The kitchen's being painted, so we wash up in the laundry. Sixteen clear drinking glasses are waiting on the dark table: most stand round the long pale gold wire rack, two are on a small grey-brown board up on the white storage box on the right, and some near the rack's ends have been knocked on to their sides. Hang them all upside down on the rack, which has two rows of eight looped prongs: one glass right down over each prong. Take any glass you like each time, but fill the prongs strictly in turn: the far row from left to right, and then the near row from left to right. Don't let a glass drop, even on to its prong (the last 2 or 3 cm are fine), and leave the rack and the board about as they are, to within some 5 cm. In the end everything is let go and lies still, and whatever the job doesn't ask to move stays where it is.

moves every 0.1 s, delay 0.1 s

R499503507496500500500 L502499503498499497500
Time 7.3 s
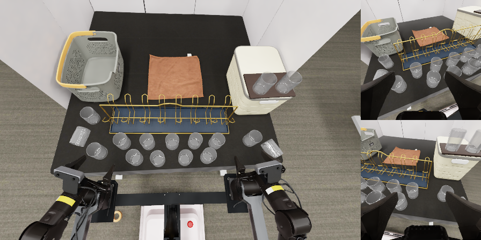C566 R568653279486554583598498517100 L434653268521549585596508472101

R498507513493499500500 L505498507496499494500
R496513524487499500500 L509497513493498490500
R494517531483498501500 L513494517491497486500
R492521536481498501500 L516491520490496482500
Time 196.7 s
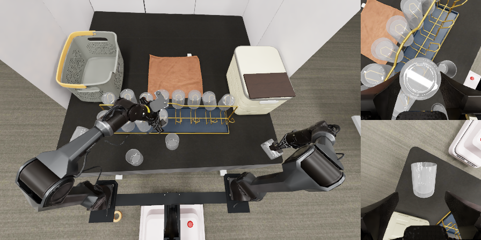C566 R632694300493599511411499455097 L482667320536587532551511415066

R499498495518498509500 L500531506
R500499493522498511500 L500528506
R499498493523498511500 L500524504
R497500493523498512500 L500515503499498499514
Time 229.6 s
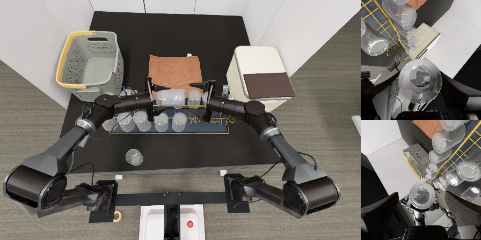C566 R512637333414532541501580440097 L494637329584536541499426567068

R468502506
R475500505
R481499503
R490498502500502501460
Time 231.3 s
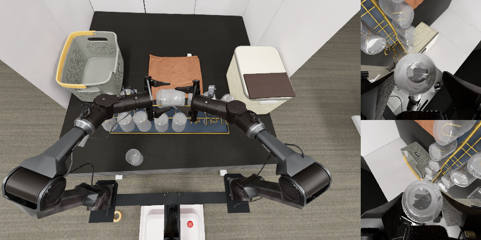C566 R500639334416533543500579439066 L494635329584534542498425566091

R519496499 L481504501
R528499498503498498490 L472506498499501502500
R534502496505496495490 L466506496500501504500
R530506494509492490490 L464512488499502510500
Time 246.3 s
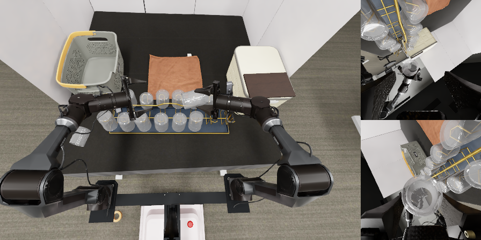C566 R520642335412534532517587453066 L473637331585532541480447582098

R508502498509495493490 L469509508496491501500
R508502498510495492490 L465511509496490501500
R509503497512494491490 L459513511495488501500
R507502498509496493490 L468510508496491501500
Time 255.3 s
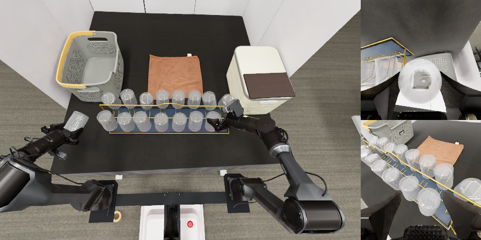C566 R541663324446567551577516561092 L385679314526562574407496536066

R496491500494505507500 L519464515506510501490
R496493500494505508500 L522466514506511501490
R495494501492505508500 L526465514506512502490
R494492501490507510500 L532460516507514503490
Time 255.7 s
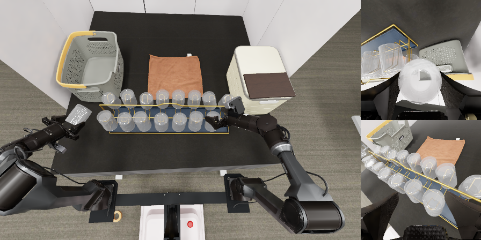C566 R539660324443566548579528555097 L391670319533559573412493546066

R495493502493506508500 L524467512506511502490
R496494502493506508500 L527470511506511502490
R495494502492505509500 L532471512505512502490
R494492502490507511500 L540468514506514503490
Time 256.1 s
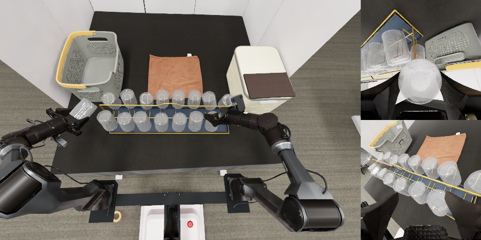C566 R538657325440565546579540547097 L399663323541557571418489556066

R495494502493505509500 L530473510505511502490
R495493502493506509500 L531474508505511502490
R495493503492506509500 L535474507505512503490
R495491503490508511500 L542472508506514504490
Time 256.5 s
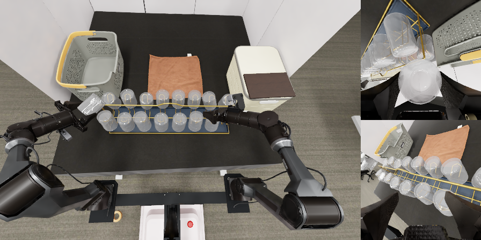C566 R536655325436563544577551539097 L410659326548557567426485566066

R496494502493506508500 L531476506505510503490
R496494502492506509500 L531476505506510503490
R495493503492506509500 L535476504506511503490
R494491503490507511500 L542474505506514504490
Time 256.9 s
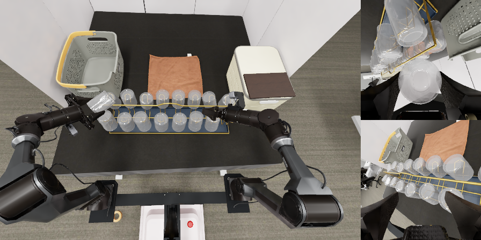C566 R534653326433561542574561529097 L421655328555557562436481574066

R496493503493506508500 L530477504505509503490
R496493503492506509500 L530477504505509503490
R495493503491506510500 L534477503506510503490
R494491503490507511500 L541475503507512504490
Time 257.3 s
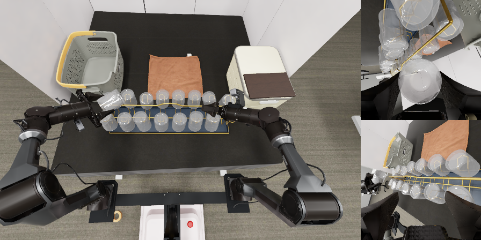C566 R533652326430559541570569519097 L430652329560557556445478581066

R496493502493505508500 L530478503506508503490
R496493503493505508500 L530478503506508503490
R495493503491506509500 L534478503506509503490
R495491503490507511500 L541476503507511503490
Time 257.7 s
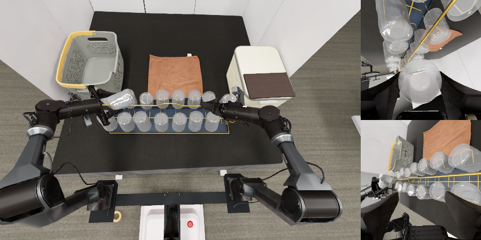C566 R532649327427556539563578507097 L443648329565558549458474587066

R496493502492506508500 L529479502506508502490
R496493502492505508500 L530480502506508502490
R495492503491506509500 L534481503505508502490
R494491503490507511500 L542480502506510503490
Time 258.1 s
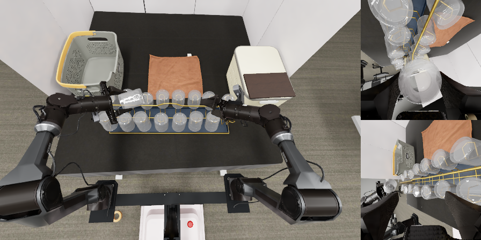C566 R531648328425553539557582497097 L453645329568558544468470590066

R495493503493505509500 L530483503505507501490
R495493503493505509500 L530483503505506501490
R494492503491505509500 L535483503505507502490
R494491503489506511500 L542481503506508502490
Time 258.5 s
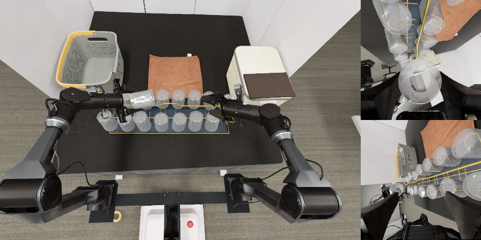C566 R530645329422549539547587484097 L466643329571560537481467592066

R495493502492505508500 L531482502505506501490
R494493502492505509500 L531483502505505500490
R493491502492505510500 L535482503505505500490
R492490503490506511500 L542481503505506500490
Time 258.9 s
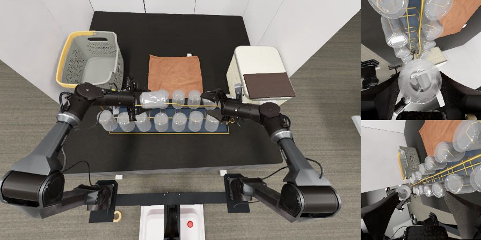C566 R528643330420545539537589473097 L477642328573561531491464593066

R490489503488507513500 L545481502505505500490
R489488504486508514500 L543482502505504499490
R491490504489507511500 L533483503505501499490
R488489505488508512500 L519484504505500498490
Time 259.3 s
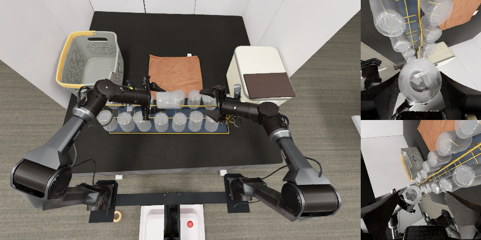C566 R525640331417540539523588459097 L491641328574563526499463593066

R485489506487508513500 L509484505504498498490
R488491506490507511500 L504483505504498498490
R488493506493506508500 L503483505504498497490
R488495505495505505500 L504483504504498497490
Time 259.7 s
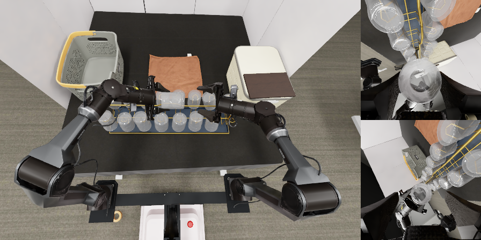C566 R521638331415534539510584447097 L493641328573563525500463593066

R488496504495504504500 L504483504504499497490
R490497504496503504500 L503485503504499497490
R491497504497503503500 L502489501503499498490
R492497504498503503500 L501493500
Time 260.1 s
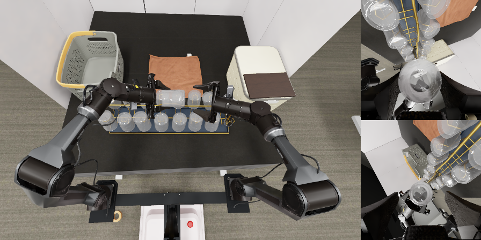C566 R518637332414533540505582443097 L494639329574562527499461592066

R492496504498503503500 L501495499
R493496504497503503500 L500496499
R495497504498503502500 L500498500
R498498504
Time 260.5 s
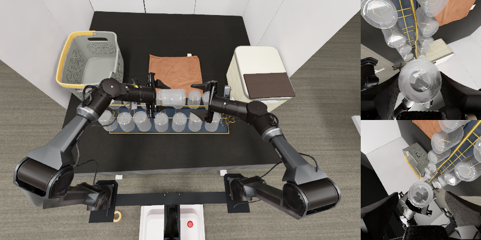C566 R515637332414532540502581441097 L494638329574561529498459591066

R500499504
R500499503
R500499503
R500499503
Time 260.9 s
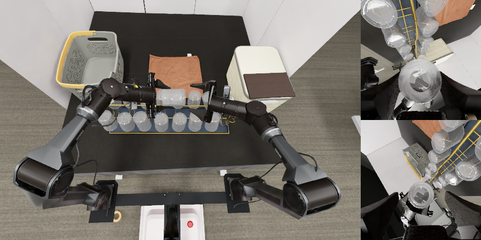C566 R514636332414531541501580441097 L494638329574561529498459591066

R500499502
hold
hold
hold
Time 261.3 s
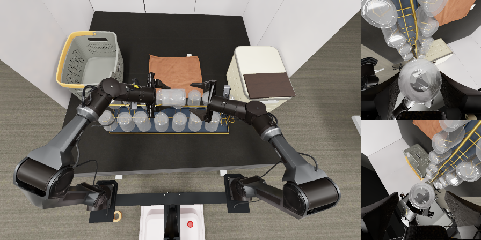C566 R514636333415531542500580440097 L494638329574561529498459591066

hold
R489501502
R477503503
R470503504
R469503504
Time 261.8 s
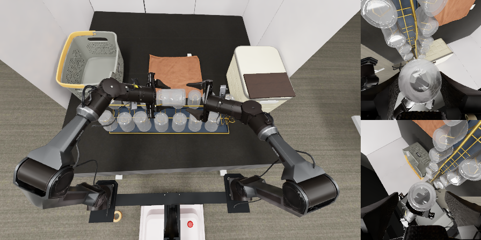C566 R511636333414531541500580440097 L494638329574561529498459591066

R475501503
R481501502
R490500502500500500460
R496500501500500500460
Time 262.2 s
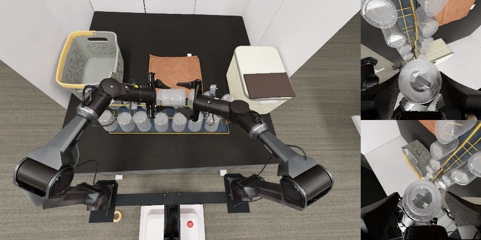C566 R501637334415531541500580440090 L494638329574561529498459591066

R499500500501500500474
R500500500501500500491
R500500500501500500491
R500501499500500500491
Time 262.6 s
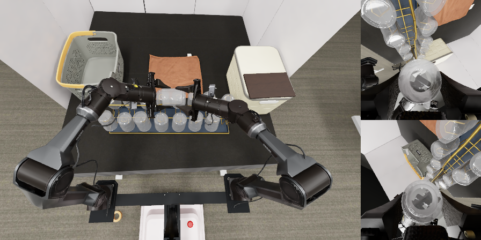C566 R501637334415531542500580440065 L494637330574560529498459591066

L500501499499500500528
L500501499499500500528
L500502499499500500518
R500495500 L499507499
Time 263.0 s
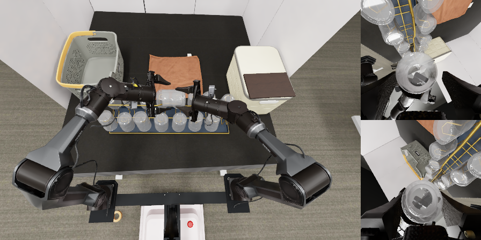C566 R501639334415532542500579439065 L494635330575559530497458591090

R500494500 L499507499
R500494500 L499507499
R500495500 L499507499
R510495500 L489506499
R519496500 L480505500
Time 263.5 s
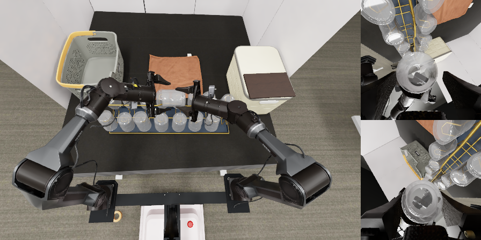C566 R501639334415532541500579439065 L494636329575559530497459591092

R531498498503498499490 L471501497502501502500
R538502496504497496490 L467495493505502502500
R540507493508493490490 L472488486511504504500
R540509492511491486490 L478483481516506506500
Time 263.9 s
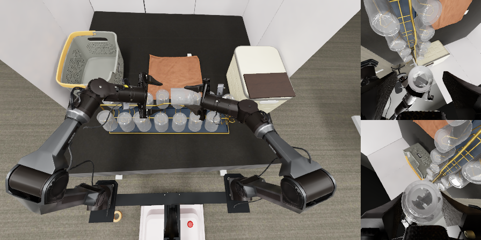C566 R511637335415531542501581442065 L485636329573560532497456590092

R536511490514489483490 L484480478520506507506
R532511490514489482490 L487480476523506508506
R528510491515488481490 L489480477524506509500
R526509492515488481490 L491479479525506509500
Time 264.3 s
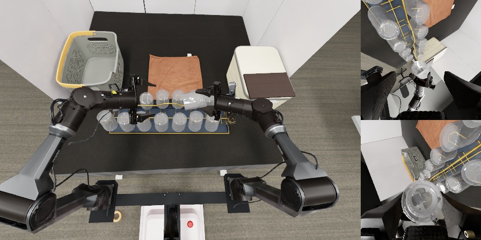C566 R522640333417540538521587456065 L480629320572558539506439579097

R525508493515488481490 L493479478525506509500
R524507493515489482490 L493479478525506509500
R523507494515489482490 L492480478525505509500
R523507494515489482490 L492479479525505508500
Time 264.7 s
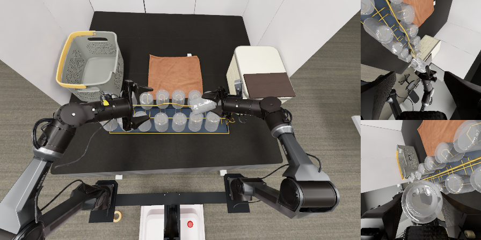C566 R529642331420549535541587472065 L479623313570553548515423562097

R524507495515488481490 L493481481523505508500
R524507495515488481490 L494483483521505507500
R524507495515489481490 L495490490514503505500
R524507495514489481490 L497495496508501503500
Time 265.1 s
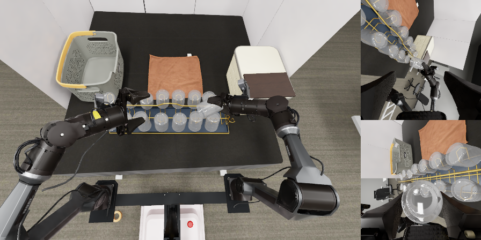C566 R536645329427559534561579496065 L477616305569545557526412539097

R525506495514489481490 L499498500504500502500
R525506496514489481490 L499500501503500502500
R525506496514489481490
R525506496514489481490
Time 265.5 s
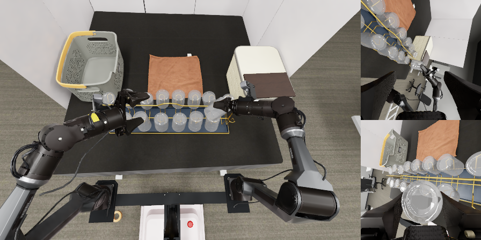C566 R542646328433566535573566514065 L476616304569544558527411536097

R525506496514489481490
R525506497514488480490
R525507497513488480490
R525508497513489480490
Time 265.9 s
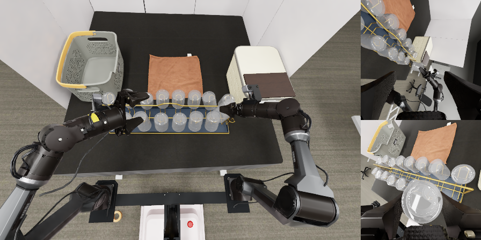C566 R550648326443573538582544537065 L476616304568544559528410534097

R525508497513489480490
R524509497513490481490
R518508499509494486490
R517509500508495487490
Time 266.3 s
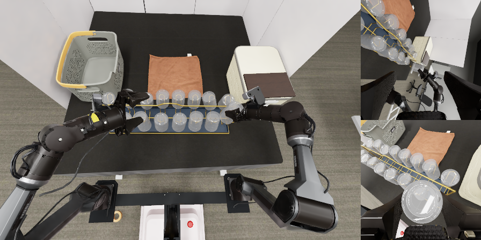C566 R556650324451577542582524552065 L476616304568544559528410534097

R516510501507495488490
R516510501507495488490
R513509501505497491490
R511509501505498492490
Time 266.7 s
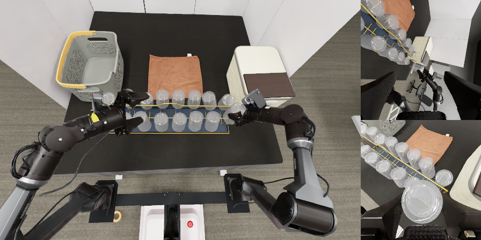C566 R559653323457579544579509560065 L476616304568544559528410534097

R511509501505498492490
R511510501505497491490
R511510501505497491490
R509508501503499494490
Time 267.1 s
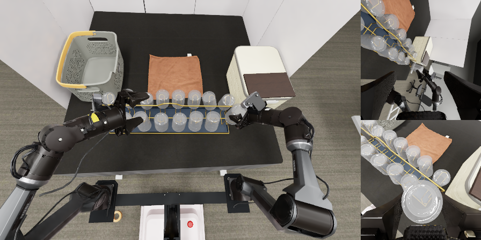C566 R561655323461579547576499565065 L476616304568544559528410534097

R508506501502501496490
R506503501501502497490
R506503501
R505503501
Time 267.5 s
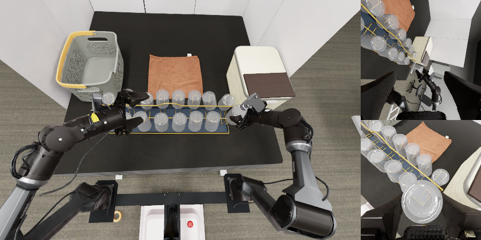C566 R562656323462580548575496566065 L476616304568544559528410534097

R505503502
R504502501
R502501501
hold
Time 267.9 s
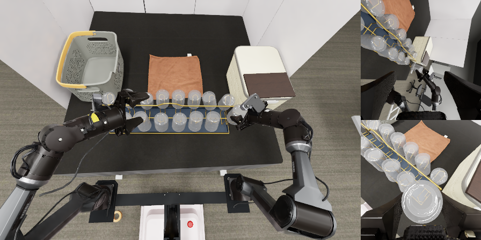C566 R563657323464580548575494566065 L476616304568544559528410534097

hold
hold
hold
R501514501
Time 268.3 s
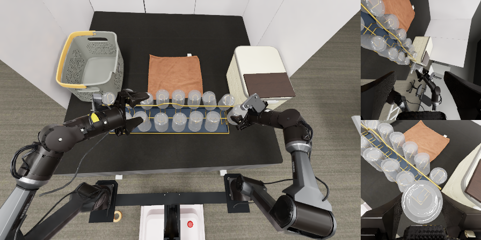C566 R564657323465580549576494565065 L476616304568544559528410534097

R501529503
R501539505
R502543508
R502531507
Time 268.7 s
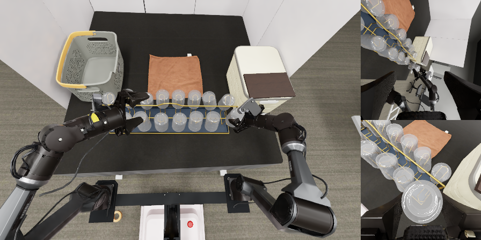C566 R564666323465580548576494565065 L476616304568544559528410534097

R501529506
R500530506
R500528505
R500522504
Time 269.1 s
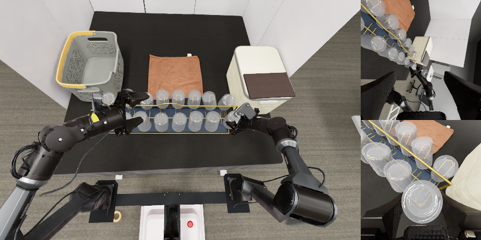C566 R564676325465580549576493565065 L476616304568544559528410534097

R499512502500499502514
R499506501500499502513
R498504500499499502508
R498506498
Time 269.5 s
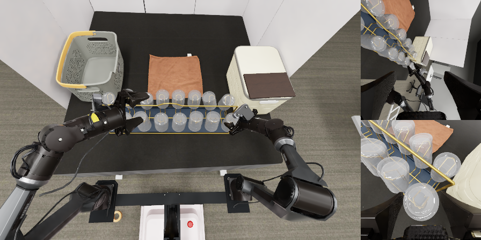C566 R565679326465579551576492564077 L476616304568544559528410534097

R498506498
R498506498
R499495497
R499484496
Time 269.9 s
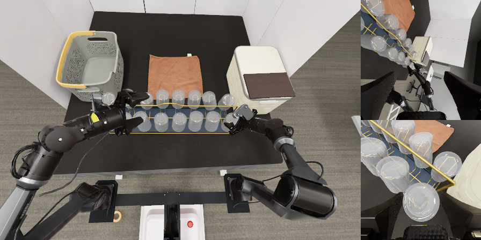C566 R565680326465579550576493565077 L476616304568544559528410534097

R499473496
R499467495500500500500
R500458497503503501500
R501451499505506503500
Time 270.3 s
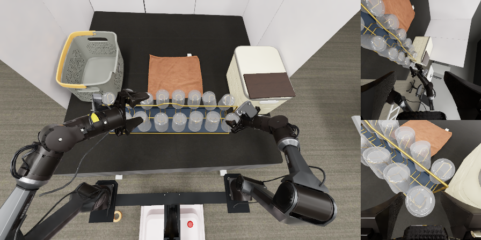C566 R565671326464579551576493564077 L476616304568544559528410534097

R502441503509510505521
R503435506512513507521
R505431507514515508510
R506430508515516508500
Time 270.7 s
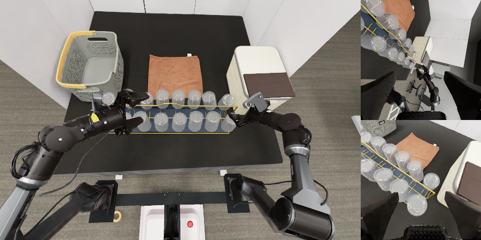C566 R565652329466570562583491555097 L476616304568544559528410534097

R507430507516516509500
R507430507516516510500
R508435507515515509500
R508440506515513509500
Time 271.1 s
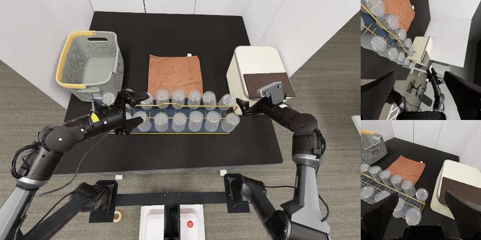C566 R567632332471557577591492540097 L476616304568544559528410534097

R506461503510509505500
R503479500505505502500
R501491499
R501495498
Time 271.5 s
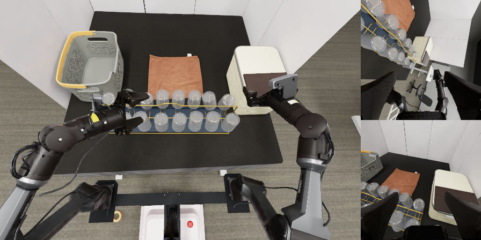C566 R570618335477546586596496528097 L476616304568544559528410534097

R500495498
R500495499
R500495499
R500496499
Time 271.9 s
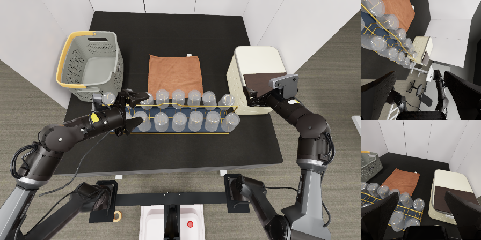C566 R570618334477546586596496528097 L476616304568544559528410534097

R500498500
hold
hold
hold
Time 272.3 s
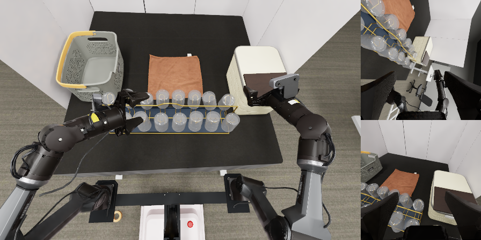C566 R570617334478545586596495527097 L476616304568544559528410534097

hold
hold
hold
hold
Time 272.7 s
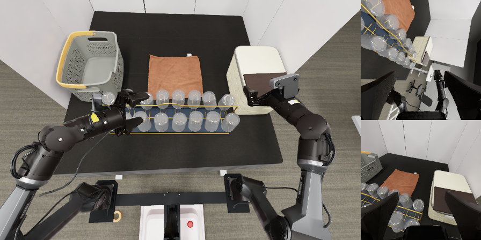C566 R570617334478545586596495527097 L476616304568544559528410534097

hold
hold
hold
hold
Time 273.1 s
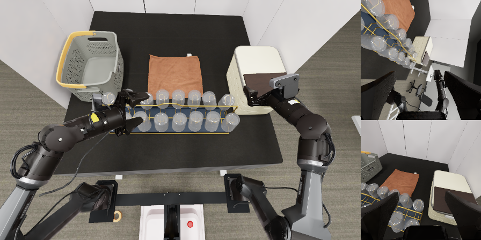C566 R570617334478545586596495527097 L476616304568544559528410534097

hold
hold
hold
hold
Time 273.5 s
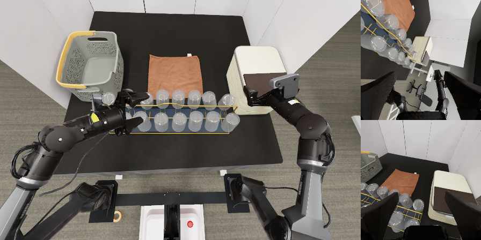C566 R570617334478545586596495527097 L476616304568544559528410534097

done
